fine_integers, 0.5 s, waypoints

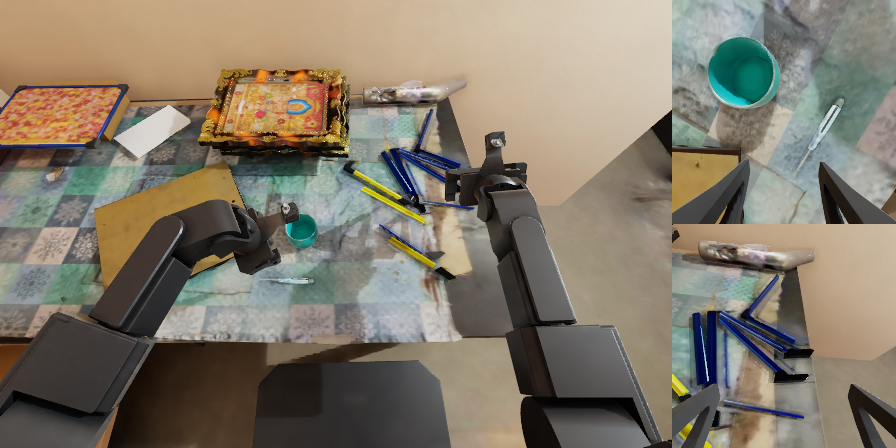R 616 -270 146, 85 -10 -51, -2 -99 15, 99. L 468 161 101, 19 -26 -95, -91 -42 -7, 53. Base. Camera 215 24 652, 49 1 -87, -2 -100 -2
61605,-27035,14640,26113,802,14715,9907,46799,16056,10116,25055,-16265,4681,5314,0,0,0

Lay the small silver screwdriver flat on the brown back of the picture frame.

61605,-27036,14637,26117,802,14706,9907,42872,12861,6338,21263,-23007,419,4785,-1,2,0
